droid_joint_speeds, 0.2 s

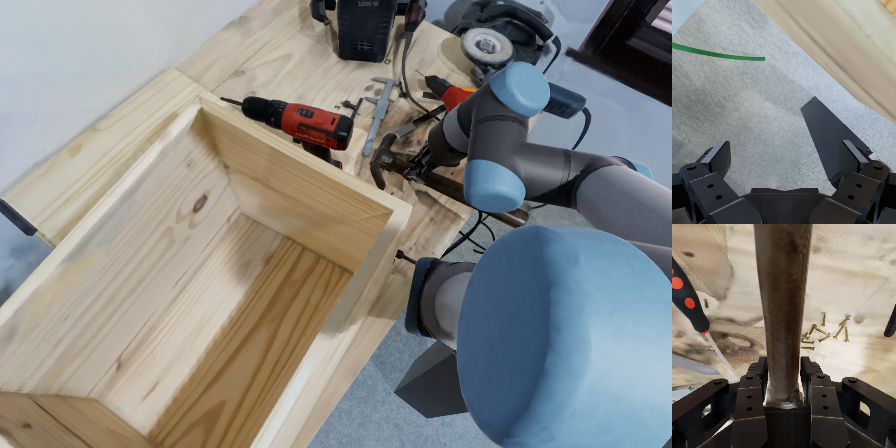R joints -245 -110 151 -137 -69 107, 318 -463 98, 37 6 -93, -15 99 0, 27. L joints -204 -116 115 -88 -90 19, 330 305 312, -2 1 -100, -67 -74 1, 85. Camera 163 1 799, 26 -35 -90, -80 -60 1

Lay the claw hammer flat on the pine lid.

[0.08, 0.06, -0.12, 0.05, -0.01, 0.05, 1.00, 0.00, 0.00, 0.00, 0.00, 0.00, 0.00, 0.00]
